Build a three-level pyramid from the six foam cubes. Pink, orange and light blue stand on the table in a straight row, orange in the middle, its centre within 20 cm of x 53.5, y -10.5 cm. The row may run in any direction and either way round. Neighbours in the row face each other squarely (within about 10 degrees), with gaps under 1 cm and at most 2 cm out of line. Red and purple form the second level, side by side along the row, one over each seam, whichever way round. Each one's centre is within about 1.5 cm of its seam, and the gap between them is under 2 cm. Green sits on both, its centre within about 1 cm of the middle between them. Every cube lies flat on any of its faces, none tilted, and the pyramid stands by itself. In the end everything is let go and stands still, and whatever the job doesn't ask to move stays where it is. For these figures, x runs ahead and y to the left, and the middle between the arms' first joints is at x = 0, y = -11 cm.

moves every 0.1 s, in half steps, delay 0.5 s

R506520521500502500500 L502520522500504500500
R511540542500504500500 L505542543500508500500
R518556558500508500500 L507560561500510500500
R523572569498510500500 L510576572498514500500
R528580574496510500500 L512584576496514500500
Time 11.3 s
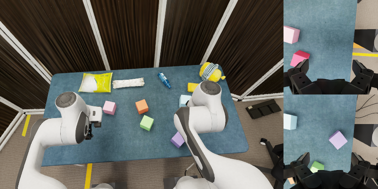C563 R554712319501600498507498400085e562626202 L429712310499600500506500400085e438627193

R528578576496512500500 L512582578496516500500
R527576580496512498500 L511580580496516500500
R527574581496512498500 L511578584496516500500
R527572580498512498500 L511576582496516500500
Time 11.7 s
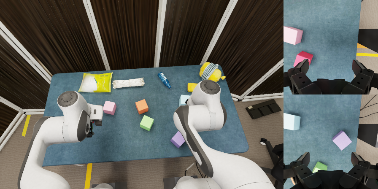C563 R555717324500600500506500400085e562624208 L429717316499600502503502400085e437624199

R527574580498512498500 L511576584496516500500
R529574582498512498500 L511578586496516500500
R527574580496510498500 L509578583498516500500
R527574581496510500500 L511580584498516500500
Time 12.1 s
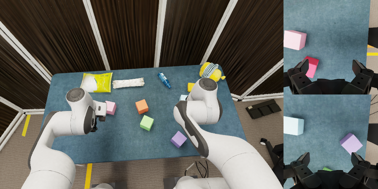C563 R557726333500600500502500400085e561620221 L430726324499600501498501400085e436620212

R527576581498512500500 L511582584498516500500
R527576581498512500500 L511582584498516500500
R525578581498512500500 L511582586498516500500
R523580583498512500500 L511584586498516500500
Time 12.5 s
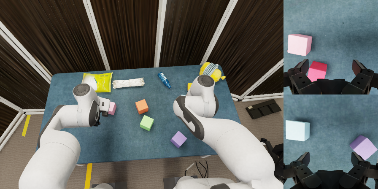C563 R560736344500600501498501400085e560619238 L431737336499600501491501400085e435619230

R521578581498514502500 L511582584498516500500
R520576577498512502500 L509578580498514500500
R518568570498512502500 L508572573498512500500
R517560562498510502500 L507562563500510500500
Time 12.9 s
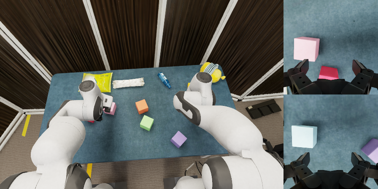C563 R564745354501600501494501400085e560620253 L433747346500600501485501401085e435621246

R514550554500510502500 L508554555500510500500
R511542544500510502500 L507544545500508500500
R510536537500508502500 L506536539500508500500
R507528527500508502500 L505528531500506500500
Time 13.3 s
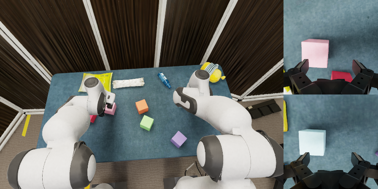C563 R567754364501600500491500400085e560624266 L434757356500600500480500402085e434625260

R507524525500506502500 L504522523
R508524523500506502500 L502516514
R508524523 L503514510
R508526523 L503512508
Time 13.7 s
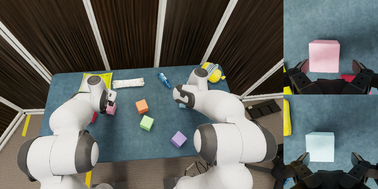C563 R568759369501600500489500401085e561627274 L434762361501600500478500402085e434628267

R508526521 L503512508
R506522517 L503512506
R505518513 L503512506
R503514510 L503512506
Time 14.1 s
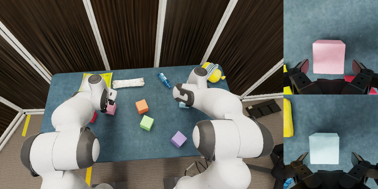C563 R569761371501600499488500401085e561629277 L434763363501600499478500403085e434630270

R503512508 L501510506
R503512506 L501508506
R502508504 L501508506
R500506502 L501508506
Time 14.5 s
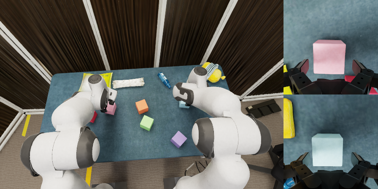C563 R569763373501600499487499401085e561630279 L434764364501600499477500403085e434630270

L502508504
L500506502
hold
hold
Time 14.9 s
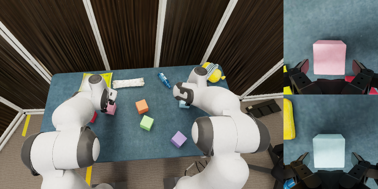C563 R570764374500600499486499401085e561631281 L435764364501600499477500403085e434630271

hold
hold
R500512504 L500512502
R499526508 L500526504
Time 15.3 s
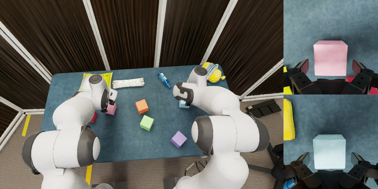C563 R570765374500600499486499401085e561632281 L435765364501600500476500403085e434631272

R499542508 L500542502
R499554506 L500556502
R497554506 L500554502
R498548504 L500548502
R497534506 L500534502
R497520506 L500520504
R497510506500496500468 L500510504500500502468
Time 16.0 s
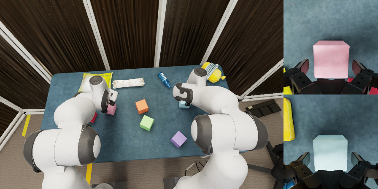C563 R570768375500600500485500401085e561633283 L435768365501600500475500403085e434632273

R498504504500496500468 L500504504502500502468
R498500502500496500472 L500500502502498500472
R500500502500496500481 L500500502500498500481
R498492498500496500487 L498492498500498500488
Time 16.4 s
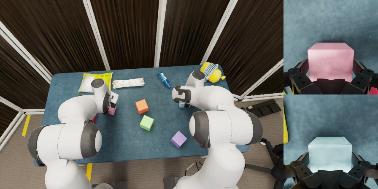C563 R570775375500600499485499401085e561636287 L435776364501600499475500403085e434635278

R498482496500496500487 L499484494500498500487
R498442498500496500487 L498442496500498500487
R498400500 L498402498
R498406496 L498406496
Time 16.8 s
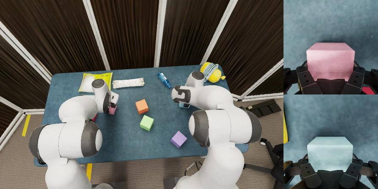C563 R570776375500600499485499401066e561636288 L435776365500600500475500403066e434636278

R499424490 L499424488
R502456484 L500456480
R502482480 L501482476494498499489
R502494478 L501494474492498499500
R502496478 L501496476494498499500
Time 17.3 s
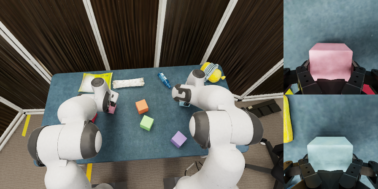C563 R569769377500600501485501401066e561635286 L435769367500600502475502403067e434634276

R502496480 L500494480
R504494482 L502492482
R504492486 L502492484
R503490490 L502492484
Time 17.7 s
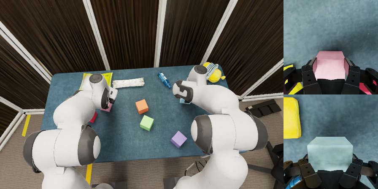C563 R569764378500600501485501401066e561632282 L435764368500600502475502403053e434631272

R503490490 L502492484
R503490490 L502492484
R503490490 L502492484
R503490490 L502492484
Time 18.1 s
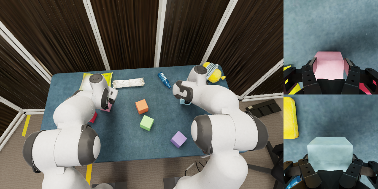C563 R569764377499600500485500401066e561632282 L435765367500600501475501403053e434631272

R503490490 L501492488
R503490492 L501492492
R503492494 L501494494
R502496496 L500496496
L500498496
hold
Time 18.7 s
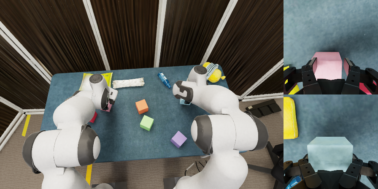C563 R569764376500600499486499401066e561632282 L435765366500600500475500403053e434631272

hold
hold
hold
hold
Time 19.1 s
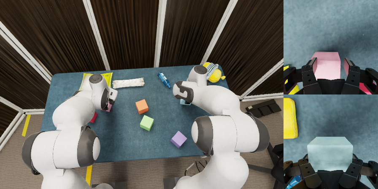C563 R569763376500600499486499401066e561631281 L435764365500600500475500403053e434631271

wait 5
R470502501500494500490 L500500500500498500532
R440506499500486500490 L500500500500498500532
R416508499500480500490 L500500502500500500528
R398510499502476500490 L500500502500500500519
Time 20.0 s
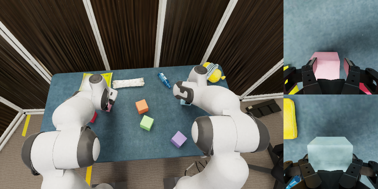C563 R570763375500600499487499401066e561631281 L435764365500600500475500403053e434630271

R394512498502474500490 L500500502500500500510
R400512499502474500490
R401512501502474500490
R403514503502474500490
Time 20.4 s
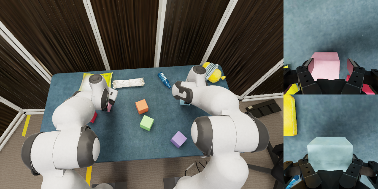C563 R565763375501600499492499400066e560631281 L435764365500600500476500403075e434630271

R405516504502474500490
R403520505502474502490
R403522507502474502490
R400522511504474502490
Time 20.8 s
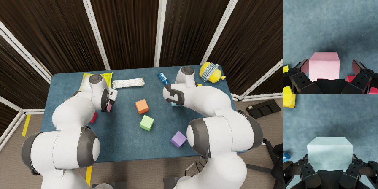C563 R551764374501600498503498400066e557631281 L435764365500600500476500403085e434630271

R398522515504474502490
R398522517504476502490
R408530516502480502490 L485496512
R422538515502486500490 L471492523
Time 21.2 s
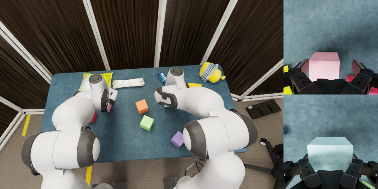C563 R536765372501600498519498402066e553632281 L435764365500600500476500403085e434630271

R436542513502492500490 L462488530500502500500
R448540514502496502490 L460490532
R454536515 L464494530498506500500
R460530516502500502490 L471500527498508500500
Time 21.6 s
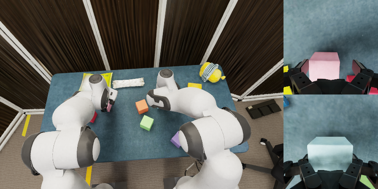C563 R524766372501600499530499404066e550633282 L435764365500600500476500403085e434630271

R464526514 L481512524498508500500
R466526512 L488522521500508500500
R469526511 L490532517498508500500
R469526511504506500490 L492534517500506500500
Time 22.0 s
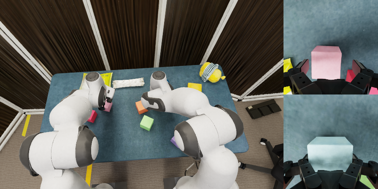C563 R516769371501600499536498407066e547635284 L430761367500600501478501403085e433630271

R469526511504506500490 L490534519500506500500
R473522511504506502490 L490528519502506500500
R477518511502506502490 L492522521502506500500
R482516514502506502490 L492518521504506500500
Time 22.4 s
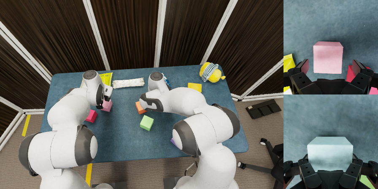C563 R513772371501600498538498407066e546636286 L428760368500600500477500403085e432631271

R482514514502506502490 L492514521504506500500
R482512514502506502490 L492514521504506500500
R482512514502506502490 L492514521504506500500
R483512512502506502490 L492514519504506500500
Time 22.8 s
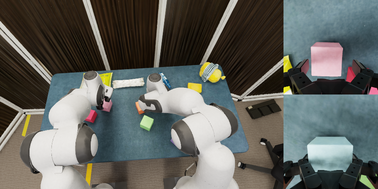C563 R511773370501600499538498408066e545637287 L428763368500600498477499403085e432632273

R483514512502506502490 L492514519504506500500
R483514512502506502490 L492514519504506500500
R483514512502506502490 L492514519504506500500
R483514512502506502490 L492514519504506500500
R483512512502506502490 L492514517504506500500
R485512510502506502490 L496512514
R489510509 L499508510
R491506507 L501504506
R493504505 L502500504
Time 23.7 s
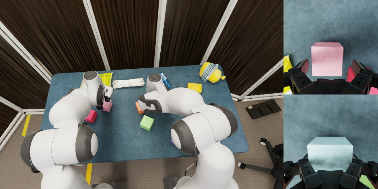C563 R511774370501600499538498408066e545637287 L427763369500600499476499403085e432632273

R493502505 L502500504
R494502503
R494502503
R494502503
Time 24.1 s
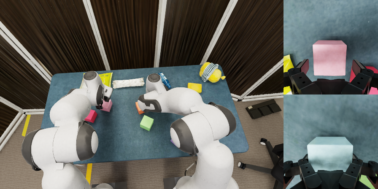C563 R510775371501600499537499407066e544638288 L426765370500600500474500403085e432633275

R494502503
R494502503
R496502504
R498502504
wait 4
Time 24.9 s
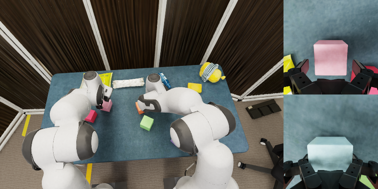C563 R509775372500600499536499407066e544638288 L426765371500600500474500403085e432633275

hold
hold
hold
R500502500500500500519 L500512500
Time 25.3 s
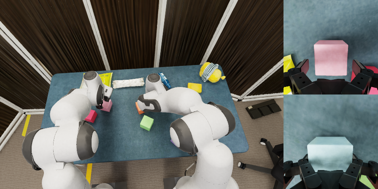C563 R509775372500600500536500407066e544639289 L427765371500600500474500403085e432633275

R500504500500500500519 L500526502500498500500
R500504500500500500519 L500542502
R500502500500500500510 L500556502
R502472496 L502554502
R503440492 L502548502
